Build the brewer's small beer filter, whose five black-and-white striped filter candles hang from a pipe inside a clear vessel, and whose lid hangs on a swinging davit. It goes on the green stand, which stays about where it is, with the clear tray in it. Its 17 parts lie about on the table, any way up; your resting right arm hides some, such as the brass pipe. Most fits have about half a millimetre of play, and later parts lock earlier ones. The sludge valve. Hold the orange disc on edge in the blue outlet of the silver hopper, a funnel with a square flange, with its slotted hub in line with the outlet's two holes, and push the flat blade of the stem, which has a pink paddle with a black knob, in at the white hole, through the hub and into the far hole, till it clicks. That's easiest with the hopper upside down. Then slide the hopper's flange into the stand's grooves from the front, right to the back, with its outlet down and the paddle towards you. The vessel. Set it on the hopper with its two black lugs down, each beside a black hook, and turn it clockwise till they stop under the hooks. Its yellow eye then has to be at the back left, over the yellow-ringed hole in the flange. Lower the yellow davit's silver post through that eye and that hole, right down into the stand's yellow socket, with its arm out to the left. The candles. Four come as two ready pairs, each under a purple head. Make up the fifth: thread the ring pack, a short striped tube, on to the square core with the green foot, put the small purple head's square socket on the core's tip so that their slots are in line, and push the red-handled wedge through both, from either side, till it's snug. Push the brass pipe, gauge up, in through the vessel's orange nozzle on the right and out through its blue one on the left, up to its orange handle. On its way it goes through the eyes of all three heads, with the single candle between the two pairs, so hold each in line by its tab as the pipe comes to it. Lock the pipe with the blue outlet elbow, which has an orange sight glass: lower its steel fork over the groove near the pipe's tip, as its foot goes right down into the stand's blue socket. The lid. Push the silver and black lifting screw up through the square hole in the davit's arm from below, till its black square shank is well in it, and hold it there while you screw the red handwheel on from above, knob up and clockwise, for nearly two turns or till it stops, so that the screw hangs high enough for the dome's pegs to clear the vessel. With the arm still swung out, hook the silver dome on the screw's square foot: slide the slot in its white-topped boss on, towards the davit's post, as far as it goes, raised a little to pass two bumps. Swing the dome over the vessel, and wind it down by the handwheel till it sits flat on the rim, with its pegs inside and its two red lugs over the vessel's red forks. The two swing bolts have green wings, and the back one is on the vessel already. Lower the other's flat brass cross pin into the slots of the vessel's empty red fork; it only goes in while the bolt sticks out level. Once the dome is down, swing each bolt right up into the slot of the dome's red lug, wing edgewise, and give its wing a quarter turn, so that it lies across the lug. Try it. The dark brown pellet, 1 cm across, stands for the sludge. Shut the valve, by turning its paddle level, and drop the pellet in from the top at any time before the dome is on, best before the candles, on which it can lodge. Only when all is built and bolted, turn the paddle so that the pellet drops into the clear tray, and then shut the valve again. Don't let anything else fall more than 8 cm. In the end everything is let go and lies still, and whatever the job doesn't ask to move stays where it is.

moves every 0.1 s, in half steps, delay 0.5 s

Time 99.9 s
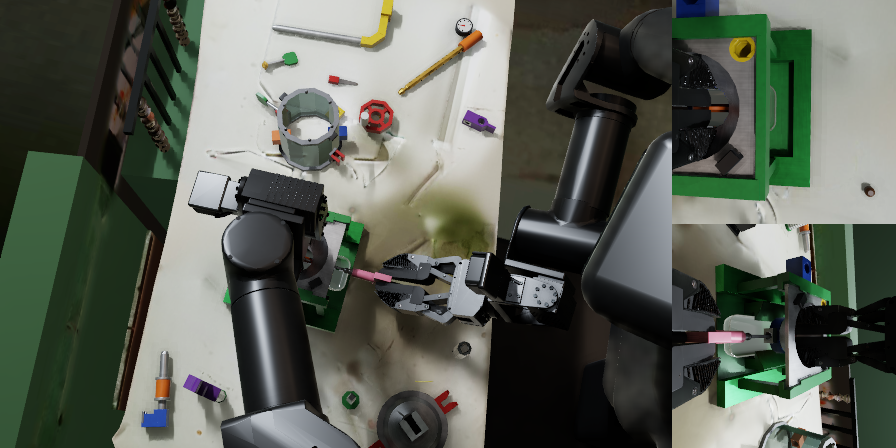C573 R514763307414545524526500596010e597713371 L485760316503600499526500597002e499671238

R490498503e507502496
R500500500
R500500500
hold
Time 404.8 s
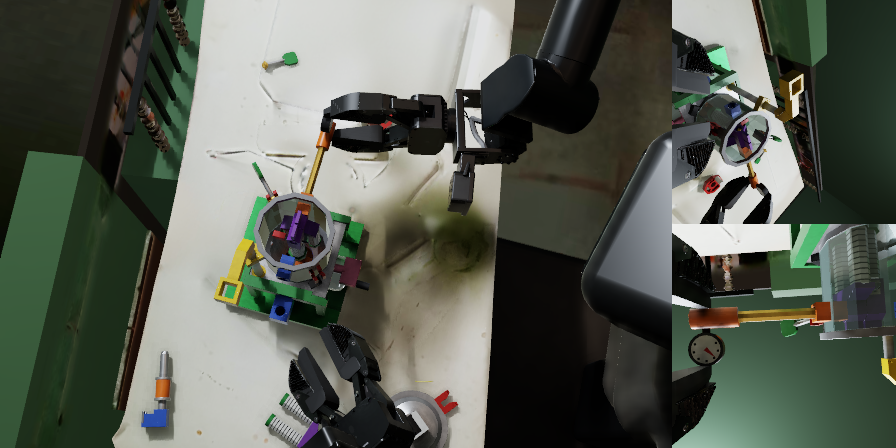C573 R493729356400502502498400506052e590671403 L492713277458548577568461562026e567705171

L525508447477494503500e529448474
L522506455479496504500e522454477
L520502465483498502500e518458482
L517502471486498503500e512464485
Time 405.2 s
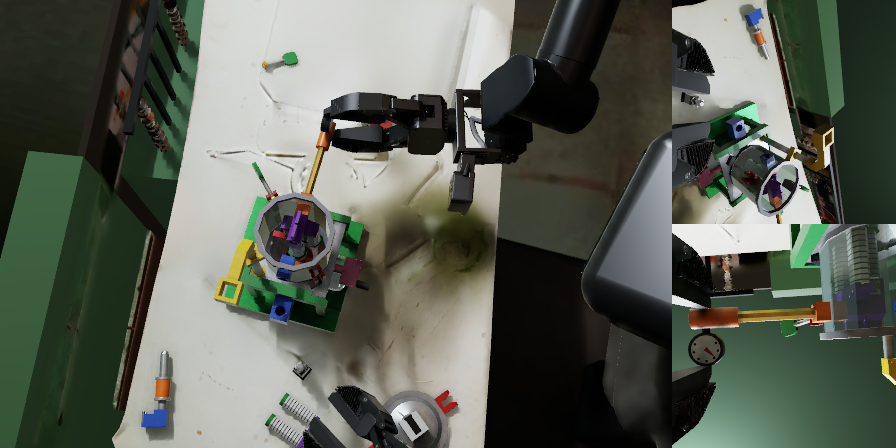C573 R493729356400502502498400506052e590671403 L495719256446562557559479578026e580693161

L512500480487500502500e508472489
L511502486491500500500e503480492
L505500493e505488497
L504500498e506494499
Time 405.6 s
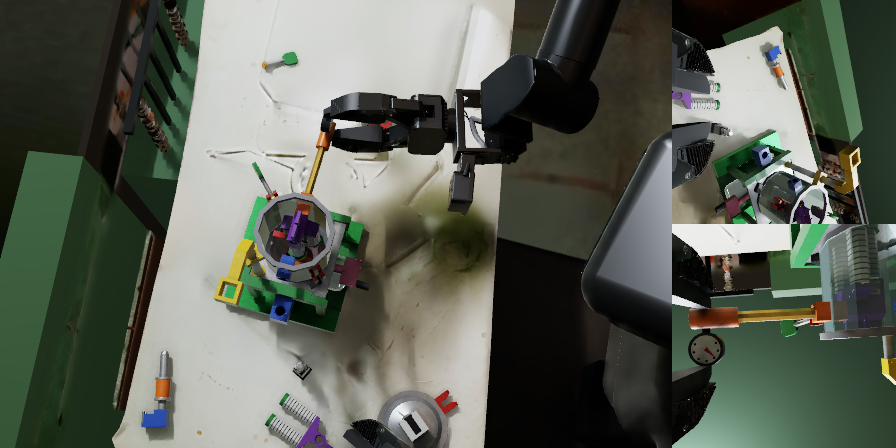C573 R493729356400502502498400506052e590671403 L500720246443568545556493582026e585683156

hold
hold
hold
hold
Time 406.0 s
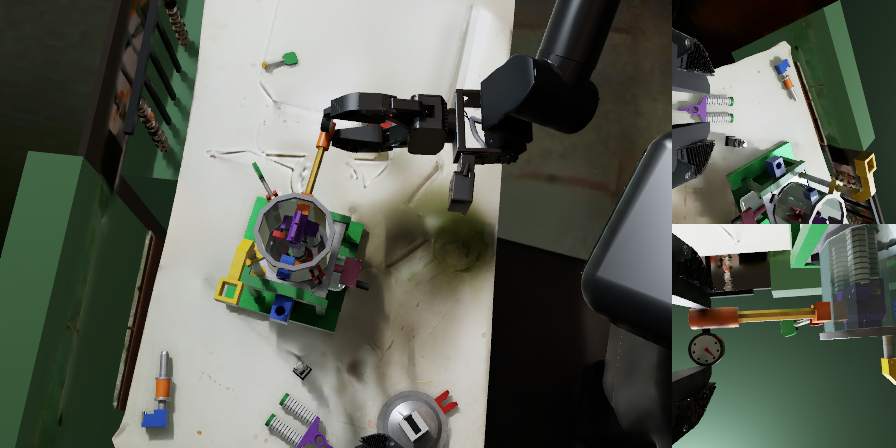C573 R493729356400502502498400506052e590671403 L502720242442571540556500583026e586678154

L499528498
L499554498
L507572501
L505576502
L508568503
L510568502
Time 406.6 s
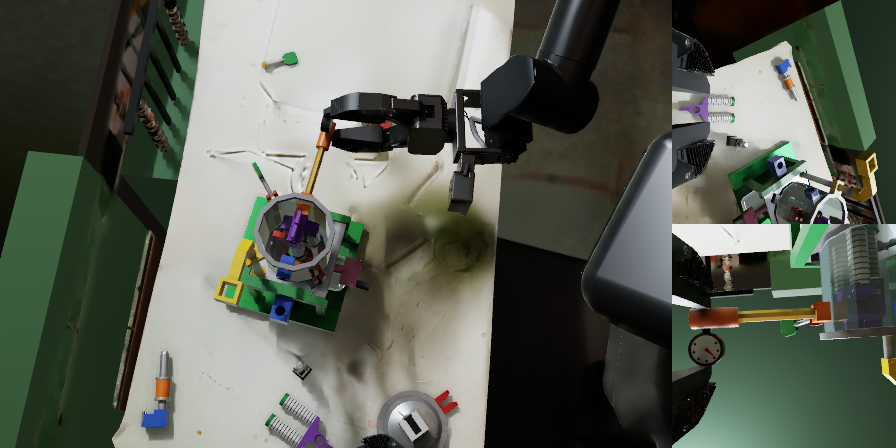C573 R493729356400502502498400506052e590671403 L502720242442571539556500583026e586678154

L507574501e499488494
L509570500e488488490
L510568502
L507562501
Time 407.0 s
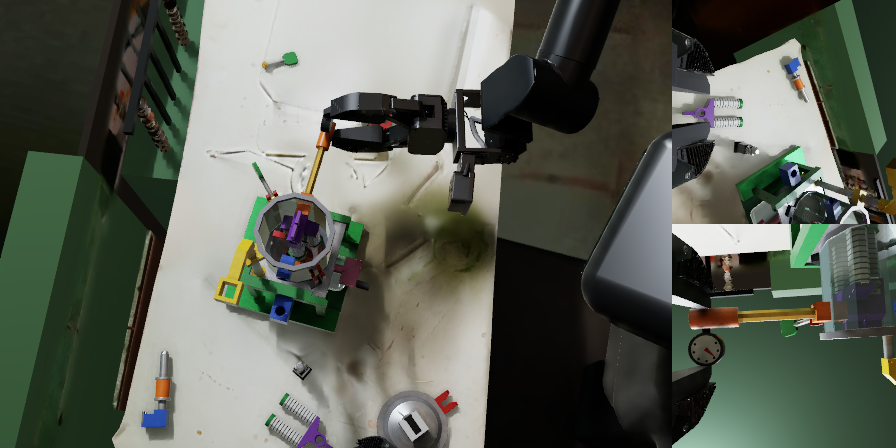C573 R493729356400502502498400506052e590671403 L501734241441570539556501583026e593681157

L505554502
L504544503
L503524501
L502520499
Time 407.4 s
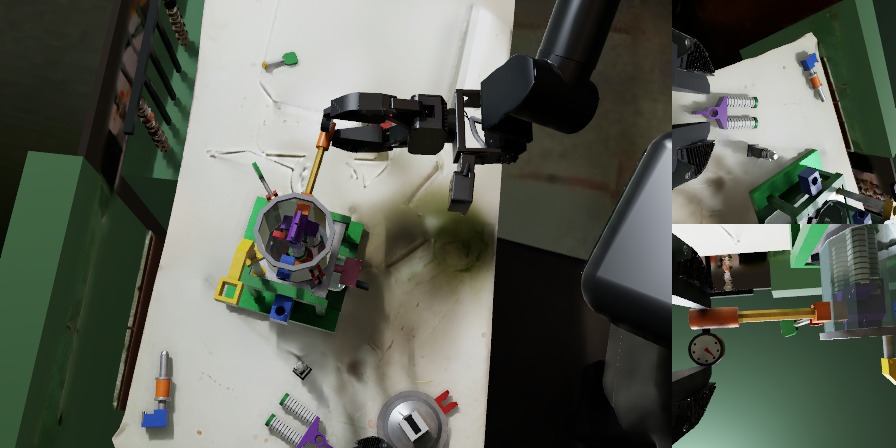C573 R493729356400502502498400506052e590671403 L502747241441570539556500583026e593680157

L500522500
L502524499
L501518502e489500496
L500516500e489500496
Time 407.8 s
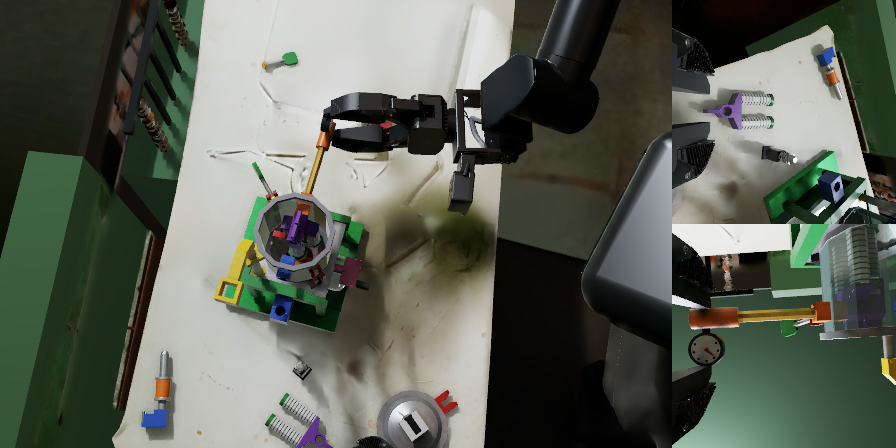C573 R493729356400502502498400506052e590671403 L502756242441571539556500583026e592682157

L502516499
L502516499
L500514500
L500510500
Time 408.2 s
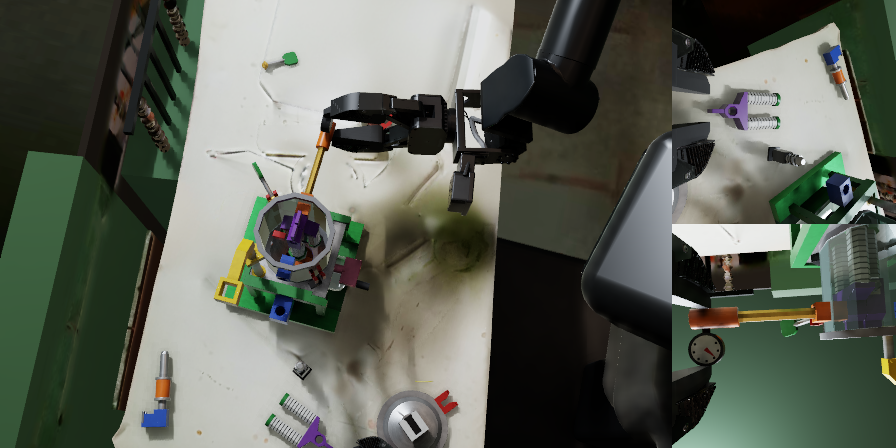C573 R493729356400502502498400506052e590671403 L502760242441571539556500583026e592683158

L500506500
hold
hold
hold
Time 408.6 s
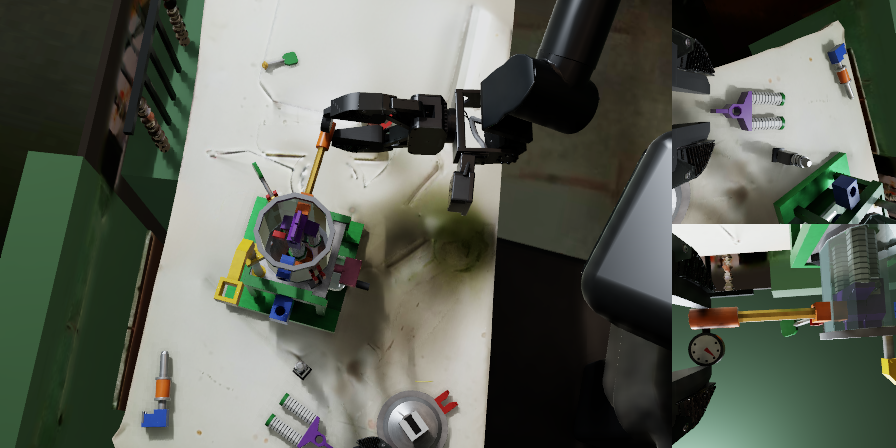C573 R493729356400502502498400506052e590671403 L502763242442571539556500583026e590683157

L493518508
L485530514
L485530514
L486524512
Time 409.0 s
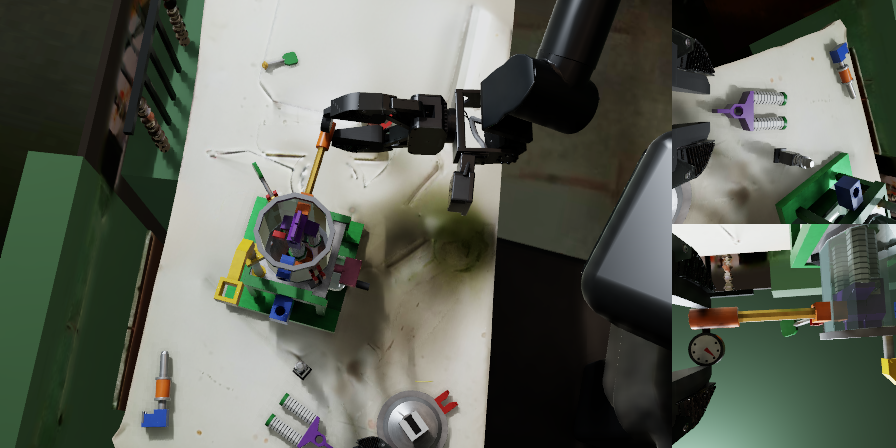C573 R493729356400502502498400506052e590671403 L502764242442571539556500583026e590684158

L493516508
L492512506500498500494
L492512506499498498494
L491512505500500500495
L492510506
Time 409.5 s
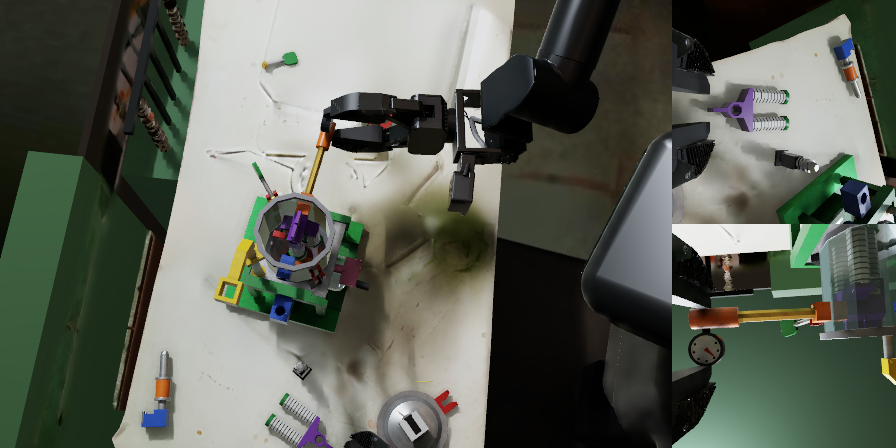C573 R493729356400502502498400506052e590671403 L500769244442571539556500583026e588688160

L494510505
L494510505
L495510503
L497506504
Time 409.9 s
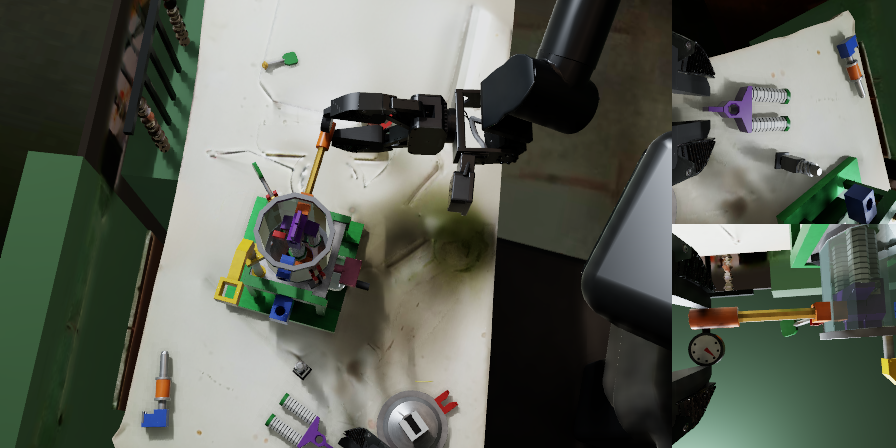C573 R493729356400502502498400506052e590671403 L498771245442571539555500583022e586692162

hold
hold
hold
L501500497497498499479
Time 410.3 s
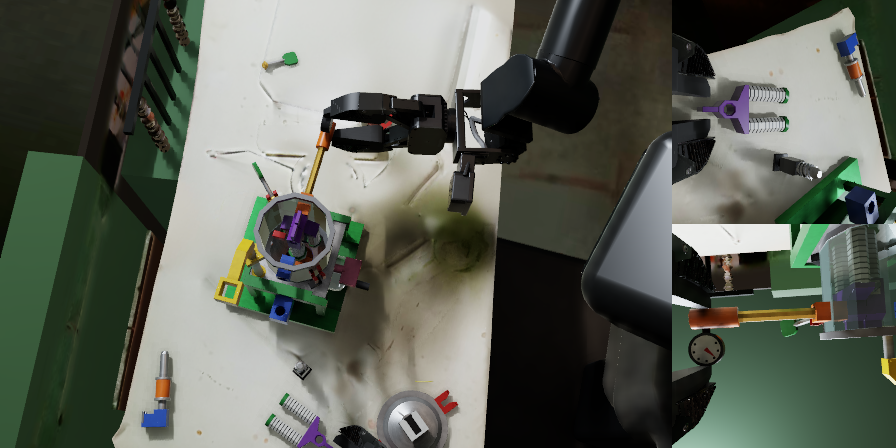C573 R493729356400502502498400506052e590671403 L497773246441571539556500583020e585693163

L499500498497498499479
L500498504502500499486
hold
hold
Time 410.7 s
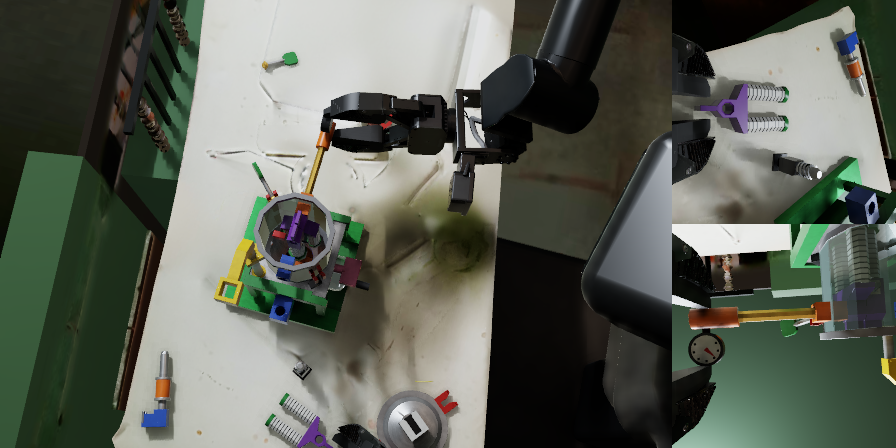C573 R493729356400502502498400506052e590671403 L496774247441571539556500583020e585694163

hold
hold
hold
hold
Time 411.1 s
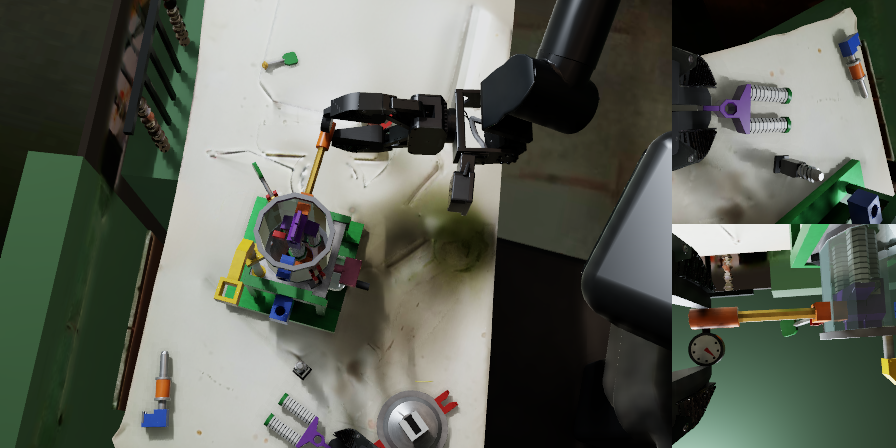C573 R493729356400502502498400506052e590671403 L496774246441572538555501583005e585694163

hold
L497464495498500501496
L495430489495502503496
L480414461483506511496
L473418433471508513496
L466422421465508515496
L462424421466510517496
L464432420465510515496
L465434422465510515496
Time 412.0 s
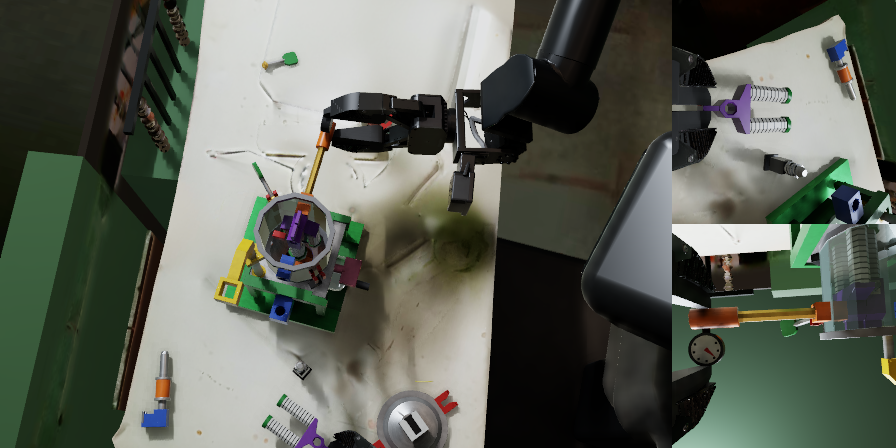C573 R493729356400502502498400506052e590671403 L496765244441572536556504583005e584691161

L466446432470510515496e484446477
L465458439470510515496e483450480
L476474456478508509496
L472476458477510512496
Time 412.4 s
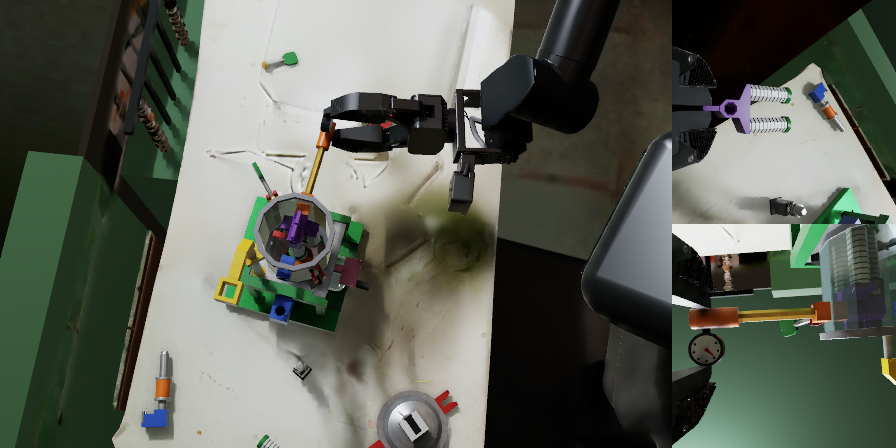C573 R493729356400502502498400506052e590671403 L489750228435573523559528576005e580680154

L463476449471512517496
L477486467480508510496
L476496470480508510496
L460494457472514516496
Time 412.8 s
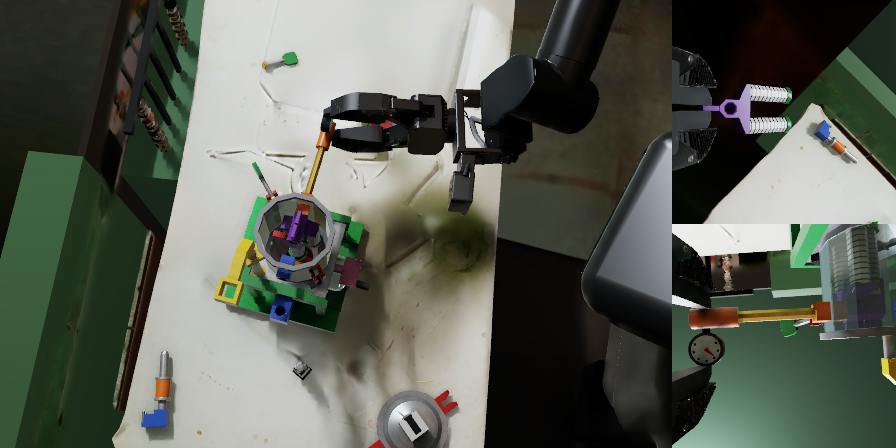C573 R493729356400502502498400506052e590671403 L482741215430570512560549563005e578670150

L455498451468516516496
L458502452470514515496
L457502455470514515496
L459502454468516516496
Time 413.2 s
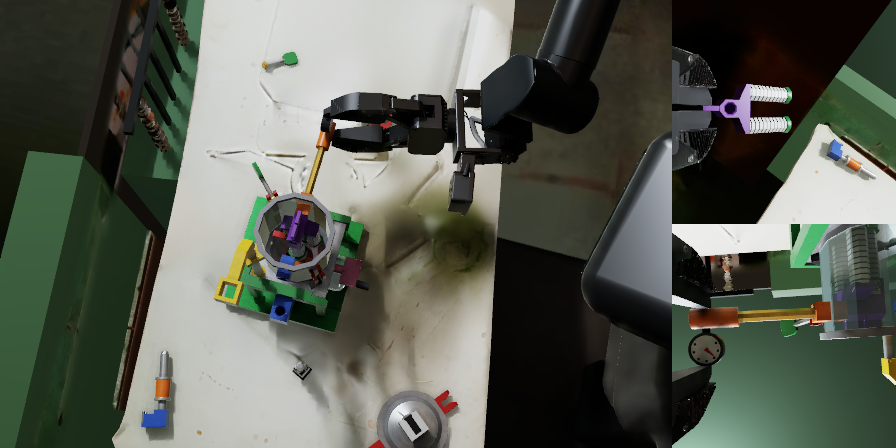C573 R493729356400502502498400506052e590671403 L476737207424565506558563551005e576665148

L457500459468516516496
L459502463470516515496
L459496476471518517496
L461494480472518519496
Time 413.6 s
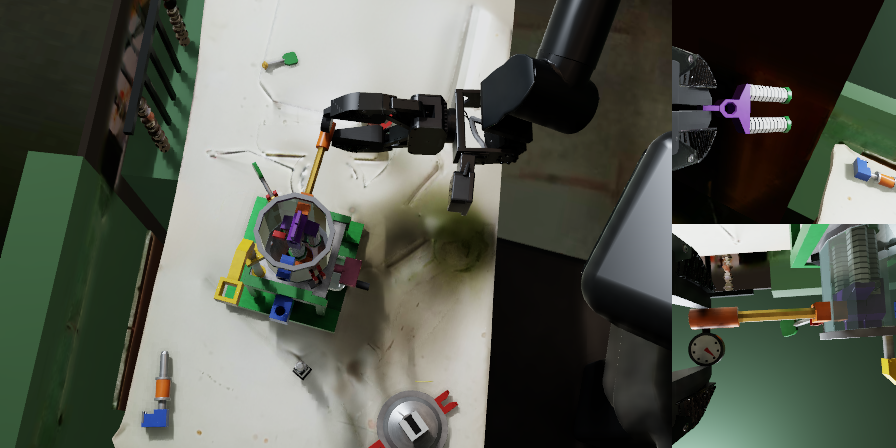C573 R493729356400502502498400506052e590671403 L467736197417556501554579529005e571659147

L462490495472522519496
L464492500472522516496
L465488511475522517496
L466484517474522520496
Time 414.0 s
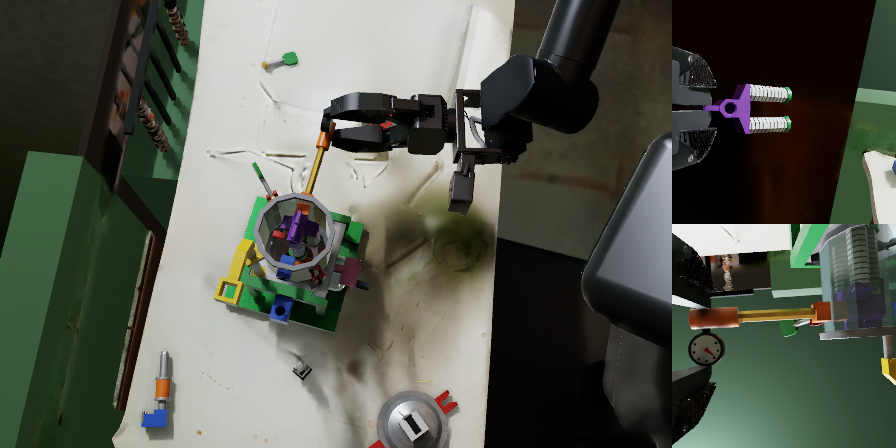C573 R493729356400502502498400506052e590671403 L459735190412547500546588508005e566657146

L467484523474524520496
L468486525475524517496
L468484525475524517496
L466482526475524517496
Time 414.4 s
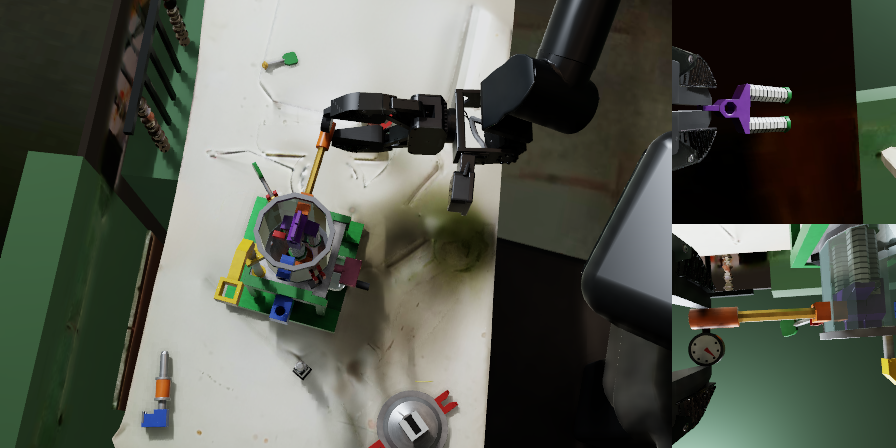C573 R493729356400502502498400506052e590671403 L450733188406534506532593480005e560656147

L468482525475524517496
L469482527476524519496
L472484530476524519496
L477484534475526517496
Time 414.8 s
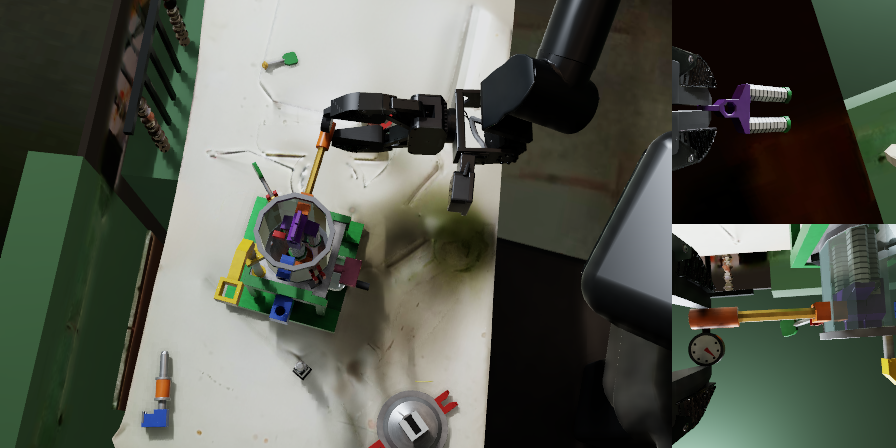C573 R493729356400502502498400506052e590671403 L443730192404523517514590460005e553656148

L484484539477526516496
L485484541478526518496
L494484550480528517496
L499484552480530517496
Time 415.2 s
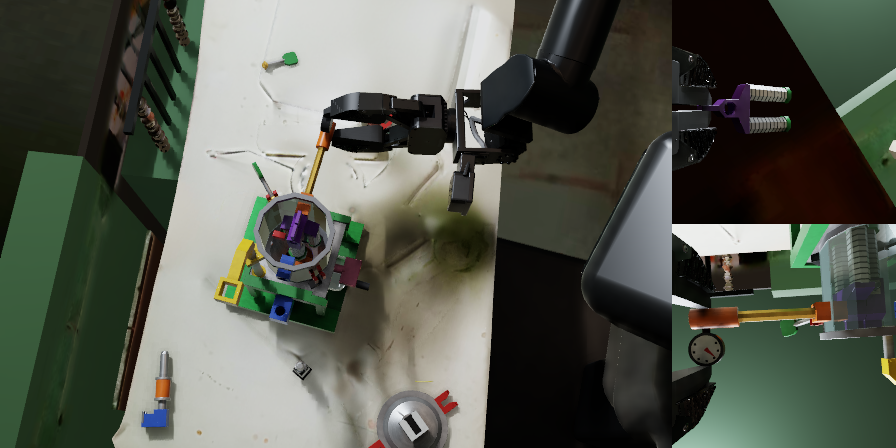C573 R493729356400502502498400506052e590671403 L437726197406515530494582443005e548657149

L505486558481530516496
L508486559481530516496
L511486562481532516496
L510486560480530514496
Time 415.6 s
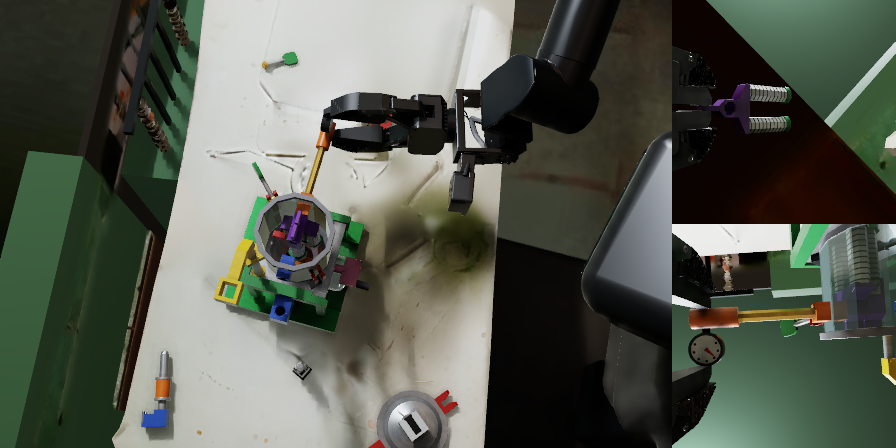C573 R493729356400502502498400506052e590671403 L434724204411510544476571434005e545658151

L511486562480530514496
L511484562481530516496
L510484560481530516496
L511486562483532515496
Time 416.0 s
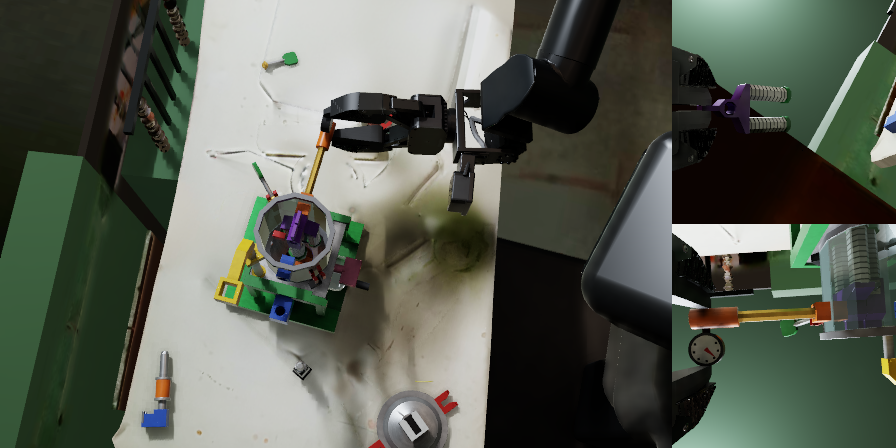C573 R493729356400502502498400506052e590671403 L436721217423509563451556433005e541658152

L516490557483532515496
L519494555483532515496
L524500548482532514496
L528502546482532514496
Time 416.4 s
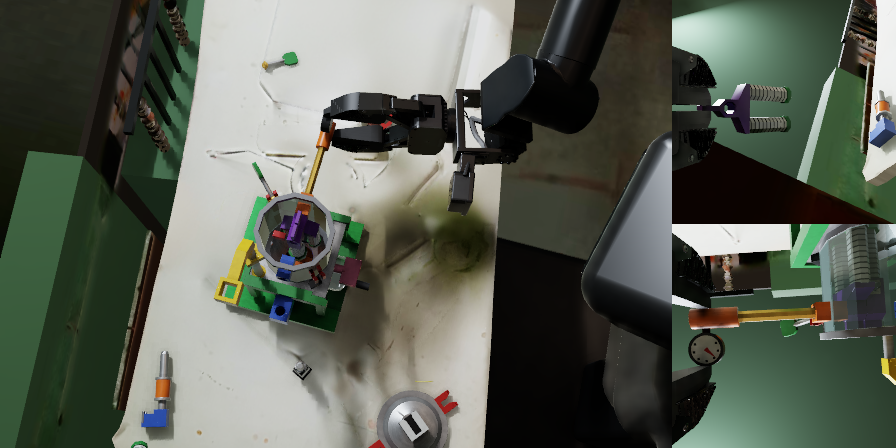C573 R493729356400502502498400506052e590671403 L439719229437512577433541438005e538658154

L532508542484532513496
L536512540484534513496
L542520535483534511496
L543522532483534511496
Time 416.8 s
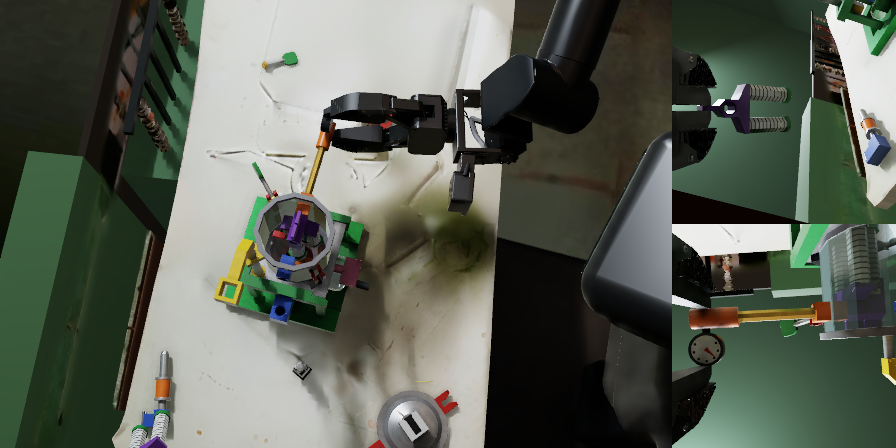C573 R493729356400502502498400506052e590671403 L443719240455517588416526452005e533657156

L545524531482534509496
L545524531483534511496
L545522531485534510496
L545522531485534510496
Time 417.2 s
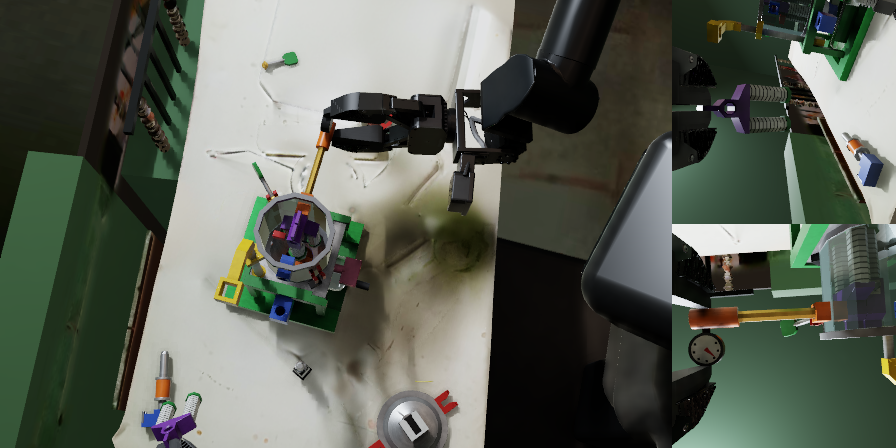C573 R493729356400502502498400506052e590671403 L449721247472524593406515468005e529656158

L545524527483534511496
L545524522482534509496
L542526517484534508496
L542526512484534508496
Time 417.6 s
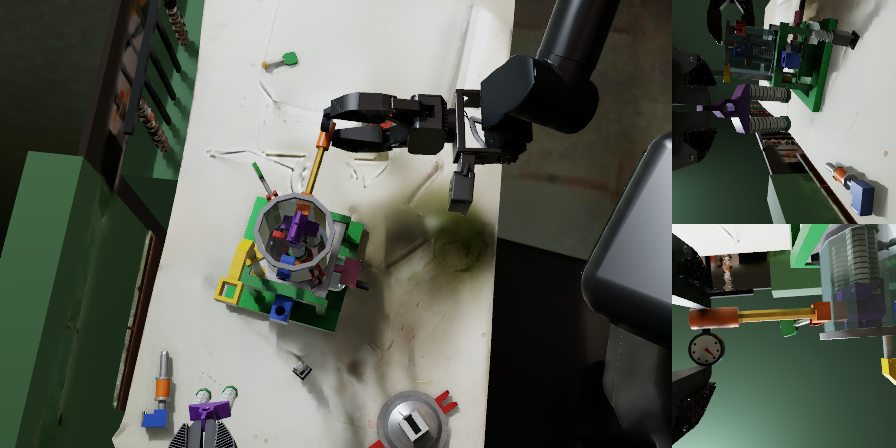C573 R493729356400502502498400506052e590671403 L460726254496536593400504494005e524655162

L543530505484534508496
L541528501484536508496
L540530495484536508496
L537528493486534507496
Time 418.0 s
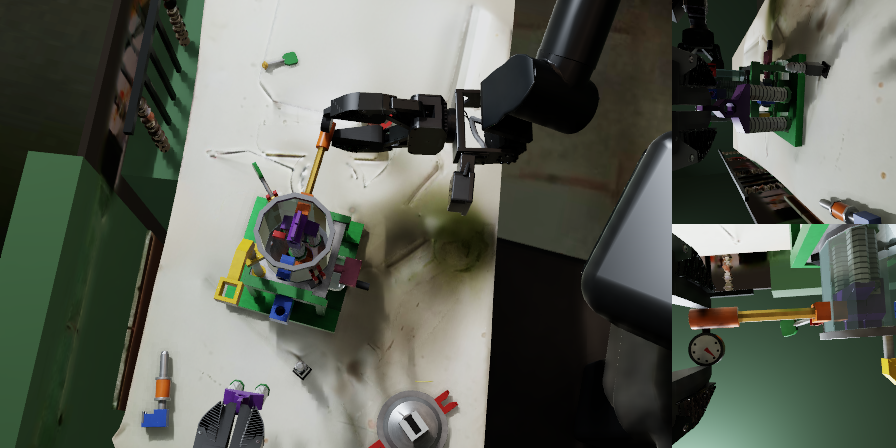C573 R493729356400502502498400506052e590671403 L469732259515547587402499518005e518654166

L523518493491520505496
L520516494493516504496
L523518493490520503496
L522516495490520503496
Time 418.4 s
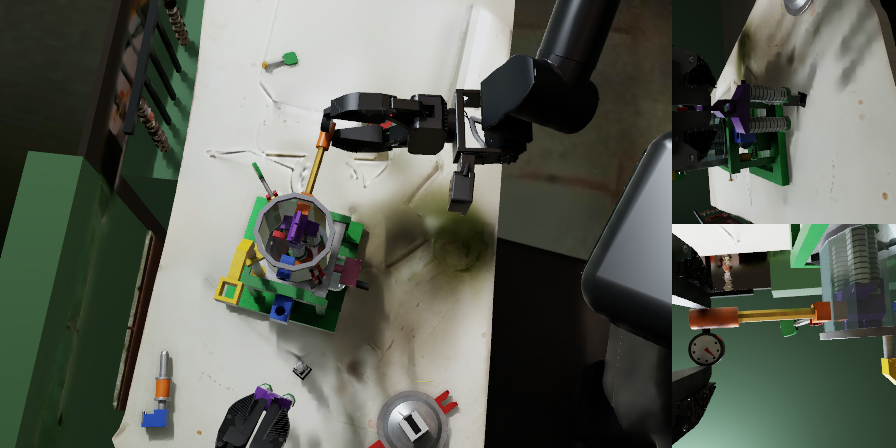C573 R493729356400502502498400506052e590671403 L478738260533558575409497542005e513653172

L516512496493516504496
L513510495495512503496
L512510496495512503496e497506504
L512508496496512502496
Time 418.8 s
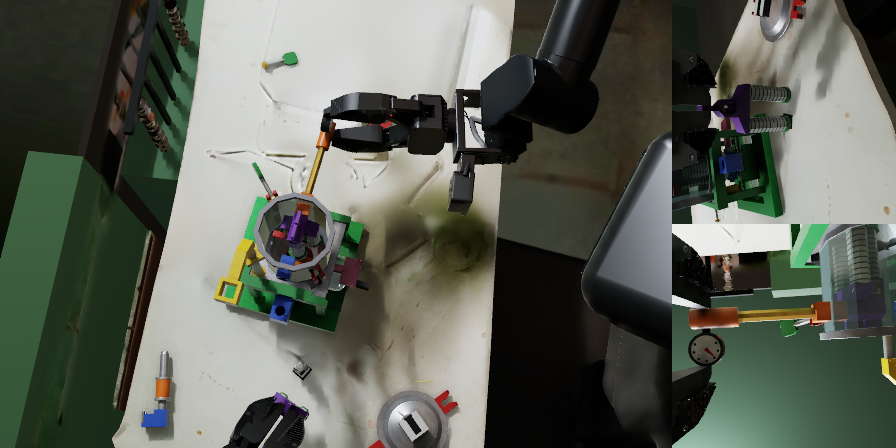C573 R493729356400502502498400506052e590671403 L483742258542564564417498556005e510652175

L511506499496510502496
L512510496496510502496
L512506496496508502496
L507504496
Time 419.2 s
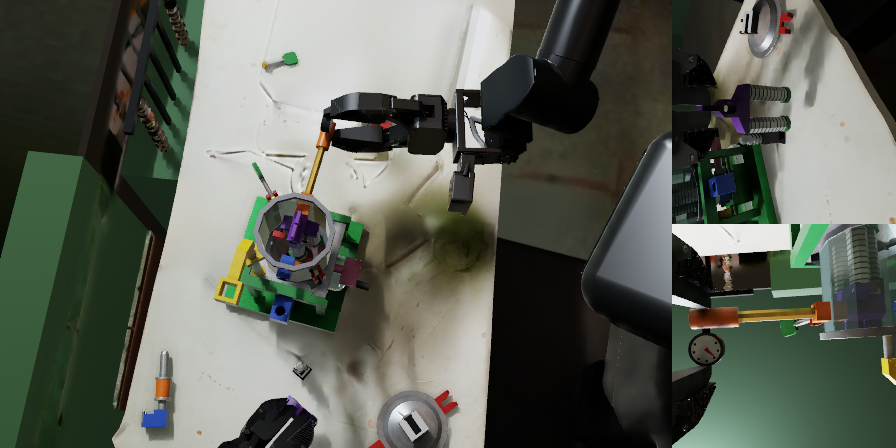C573 R493729356400502502498400506052e590671403 L486744257546568557423499563005e508652178

L504500500
hold
hold
L502510499
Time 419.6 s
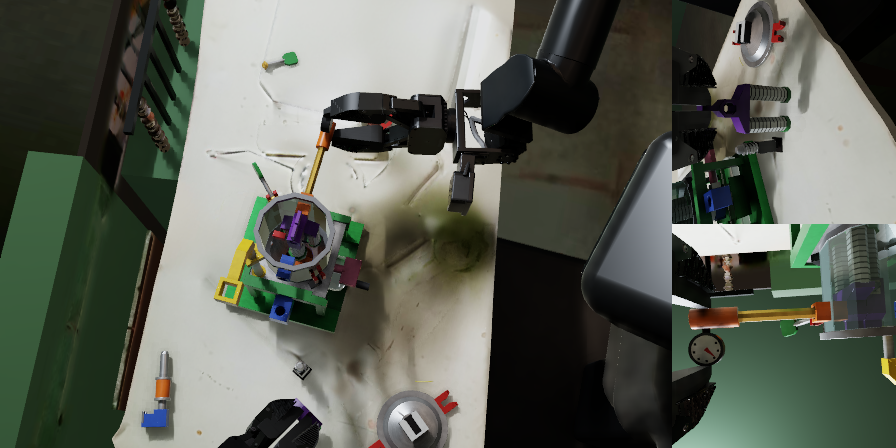C573 R493729356400502502498400506052e590671403 L488746257549570552427500569005e508653179

L502516499
L502518499
L503512501
L503510501
L501512502
